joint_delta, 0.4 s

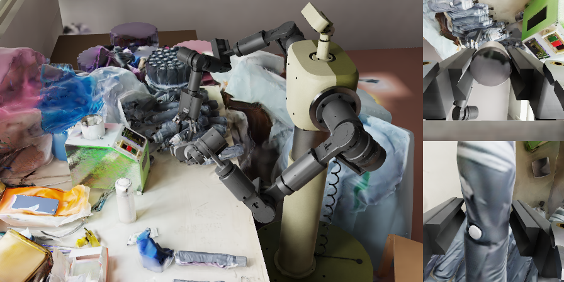R joints -33 69 47 -93 50 109 -4, 475 -237 154, 21 7 -98, 77 -63 12, 47. L joints -131 -94 104 -99 -62 98 -150, 484 82 323, 6 -86 -50, 98 14 -11, 31. Camera 533 1500 1315, -8 -82 -56, -99 10 0

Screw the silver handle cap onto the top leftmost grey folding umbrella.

R474515518507582340239456 L509484507502519493468469
